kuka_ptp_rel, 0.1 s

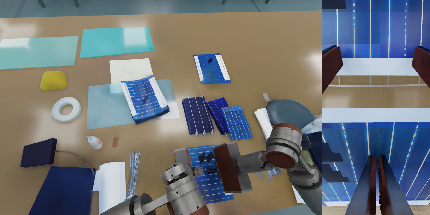R joints 130 -80 -129 -91 46 106 132, 348 -115 16, -3 25 -97, -100 -10 1, 2. L joints -100 -104 154 -99 -9 97 17, 340 -28 22, 3 -34 -94, -100 -10 0, 71. Camera 311 125 676, 44 -6 -89, -4 -100 5

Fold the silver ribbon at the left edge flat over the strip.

R: GRIP(1.4)
L: PTP_REL {A1 0.08, A2 0.08, A3 0.01, A4 -0.50, A5 0.03, A6 0.35, A7 -0.02}
L: GRIP(69.7)
